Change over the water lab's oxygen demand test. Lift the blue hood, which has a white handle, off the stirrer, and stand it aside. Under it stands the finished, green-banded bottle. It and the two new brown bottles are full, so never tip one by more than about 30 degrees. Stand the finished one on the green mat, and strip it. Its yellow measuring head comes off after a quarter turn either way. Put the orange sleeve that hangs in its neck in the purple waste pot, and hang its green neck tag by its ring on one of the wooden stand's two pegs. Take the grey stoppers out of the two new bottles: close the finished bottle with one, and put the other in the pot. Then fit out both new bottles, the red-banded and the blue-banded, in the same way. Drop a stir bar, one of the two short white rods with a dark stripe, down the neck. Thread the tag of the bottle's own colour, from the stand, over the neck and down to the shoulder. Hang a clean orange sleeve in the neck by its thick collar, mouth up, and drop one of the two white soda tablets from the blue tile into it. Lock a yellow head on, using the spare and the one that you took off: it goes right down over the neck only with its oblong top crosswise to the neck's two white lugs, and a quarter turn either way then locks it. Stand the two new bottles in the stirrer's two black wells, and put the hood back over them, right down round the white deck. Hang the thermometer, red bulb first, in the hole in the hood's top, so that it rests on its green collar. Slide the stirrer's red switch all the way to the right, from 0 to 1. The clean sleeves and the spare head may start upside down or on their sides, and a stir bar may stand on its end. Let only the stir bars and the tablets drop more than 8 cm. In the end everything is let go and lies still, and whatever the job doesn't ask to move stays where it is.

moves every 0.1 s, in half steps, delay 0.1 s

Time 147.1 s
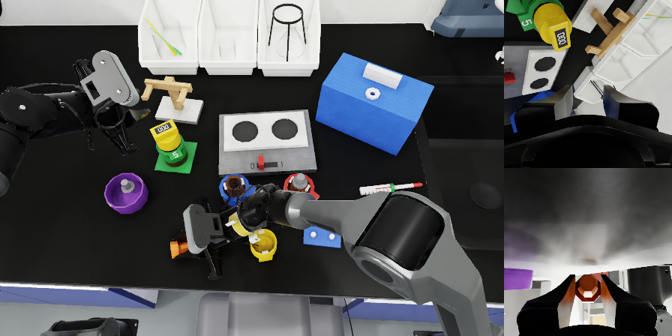C561 R455668300416552483521502402029 L446619354538566564455453576034

R493506493477506510490
R491496493477506510490
R491496493479506510490
R491496491479506510490
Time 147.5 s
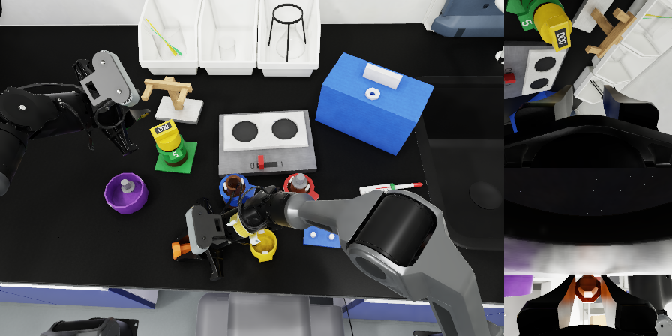C561 R455670300416552483521502402029 L446619354538566564455453576034

R491496491479506510490
R491496493479508510490
R491496493479506510490
R491496493479506510490
R491496493479506510490
R491496493479506510490
R491496493479508510490
R491496493479508510490
R491496493479506510528 L500500500500500500515
R491496493479506510528 L500500500500500500515
R491496493479508510523 L500500500500500500508
R491496491479508510505
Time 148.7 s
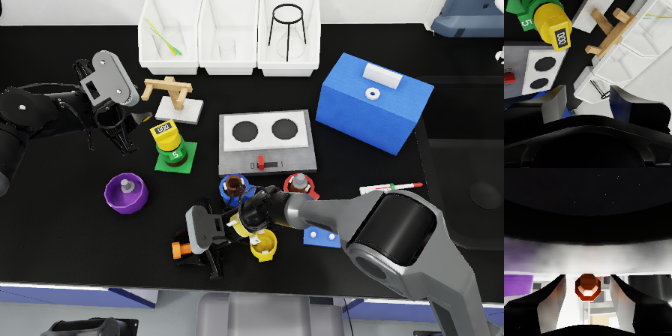C561 R455670300416552483521502402054 L446619354538566564455453576049

R491496491479506510500
R491496491479506510500
R491496491479506510500
R491496491479506510500
R491496491479506510500
R499474494481506510500 L504526474490504501500
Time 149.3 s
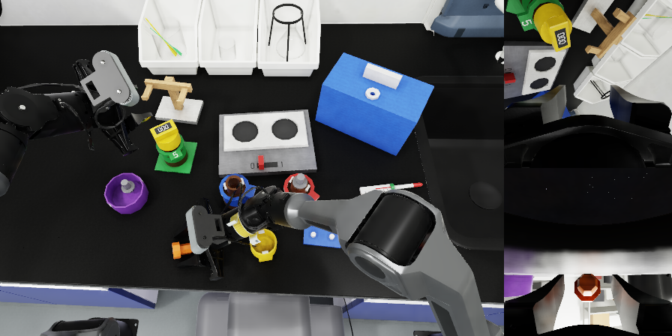C561 R454670300416550482521500402056 L446619354538566564455453576049

R508454497487506509500 L509552449480508500500
R518440500492506505500 L514586414468514501500
R522428502498506504500 L516606390460520504500
R515406489506512501500 L516606382462520503500
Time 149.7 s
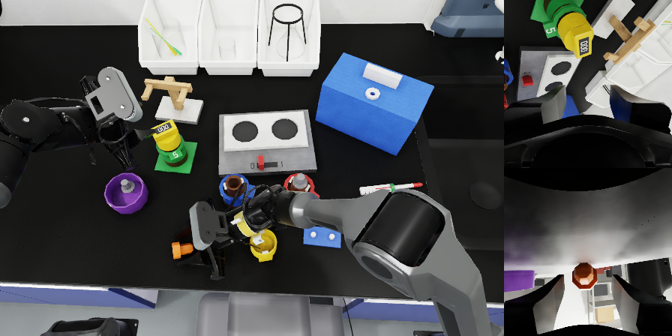C561 R456665299414548482519496402056 L447626346540572557457460581049

R510392475514518499500 L515598380464518501500
R518386502526538496500 L511566417474512500500
R531388533532552493500 L506540451484508499500
R552416586529564491500 L504522478490504499500
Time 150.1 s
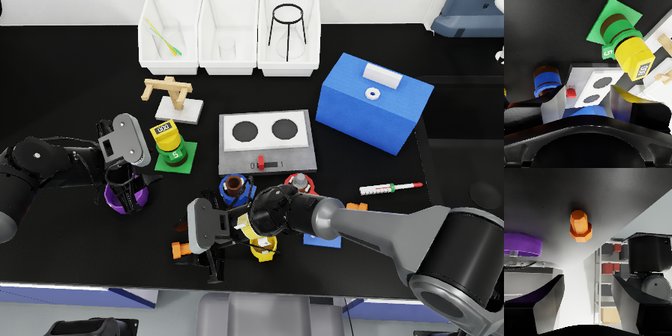C561 R459648298413550497508507401056 L449637331543579543464471589049

R568440628525570490500 L503518484490504499500
R577458648521568490500 L503518486490504499500
R584464657521564490500 L503518486490504499500
R594466652519560490500 L503518486490504499500
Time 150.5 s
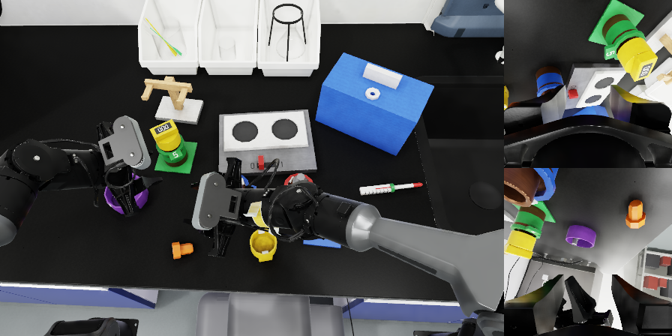C561 R468638315421552532477523406056 L449638330543579543464471589049

R598464650519560490500 L503520486490504499500
R605464643519558490500 L503518486490504499500
R611466641521556486500 L503518486490504499500
R619470636521556484500 L503518488490502499500
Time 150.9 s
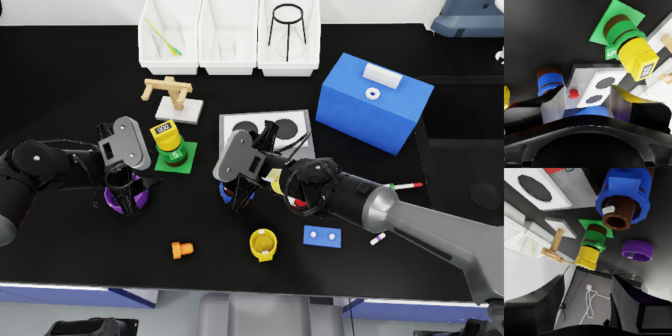C561 R483634337437551558452532419056 L449638330543579543465471589049

R624474631520554482500 L503516488492502499500
R632472625518554480500 L503516490492502499500
R637470620518554478500 L503516490492502499500
R643466612518554476500 L503516490492502499500
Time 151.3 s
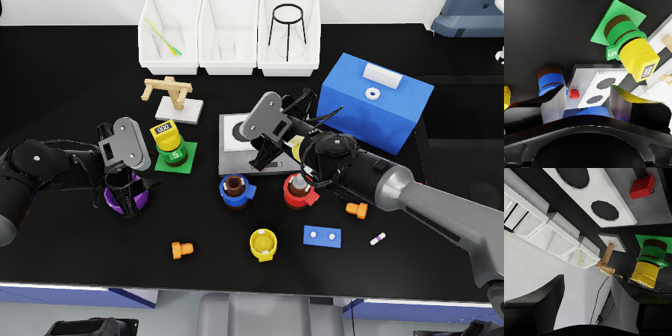C561 R501630356457549576435542437056 L449638330543580542465471589049

R650462605518556476500 L501516490492502499500
R655456595518554474500 L501516490492502499500
R658452586518554474500 L503514492492502499500
R662448578518554472500 L503512492494502499500
